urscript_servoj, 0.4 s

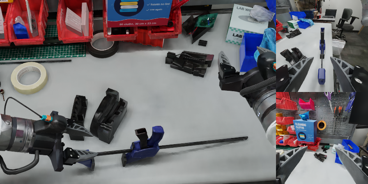R joints -53 -46 87 -115 71 59 -28, 607 -268 330, 98 12 -18, 12 -99 -1, 76. L joints 13 -37 -18 -77 -51 21 -66, 511 71 125, 14 -82 -56, -99 -17 0, 45. Camera 90 -16 901, 60 -3 -80, -6 -100 0
servoj([-0.9208, -0.7982, 1.5127, -2.0118, 1.2371, 1.0256, -0.4947]) # right
rq_move(0) # right
servoj([0.2230, -0.6479, -0.3083, -1.3510, -0.8942, 0.3752, -1.1459]) # left
rq_move(104) # left

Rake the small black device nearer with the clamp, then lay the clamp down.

servoj([-0.6193, -0.5054, 1.2492, -1.9175, 1.8244, 1.0377, -0.8352]) # right
servoj([0.1308, -0.7111, -0.2669, -1.3521, -0.8160, 0.5029, -1.1590]) # left
